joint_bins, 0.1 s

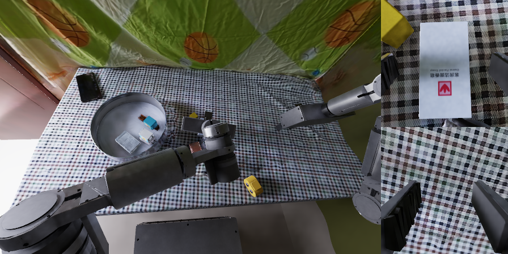R joints 130 -72 -90 -93 8 123 5, 511 -358 98, 21 3 -98, 11 -99 0, 44. L joints 34 112 -12 -28 -23 66 -66, 556 -65 26, 49 -10 -87, -21 -98 0, 81. Camera 265 51 580, 46 -9 -88, -6 -100 7

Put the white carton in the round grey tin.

128 128 128 128 128 128 128 113 128 129 128 131 127 126 129 191
